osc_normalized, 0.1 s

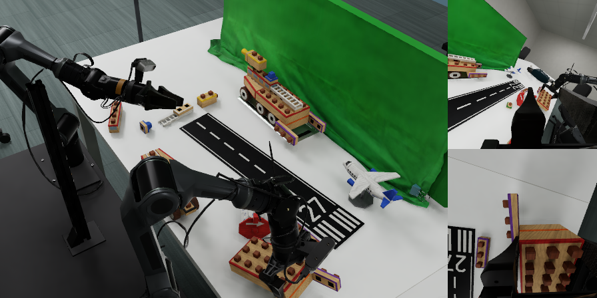R 254 -425 87, 9 -23 -97, -96 -28 -2, 95. L 237 43 278, 65 -75 -7, -63 -60 49, 52. Camera -192 -832 994, 41 62 -67, 84 -55 0

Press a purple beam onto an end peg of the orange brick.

[0.000, 0.000, 0.007, -0.004, 0.002, 0.004, -0.07, 0.000, 0.000, 0.000, 0.000, 0.000, 0.000, -0.06]
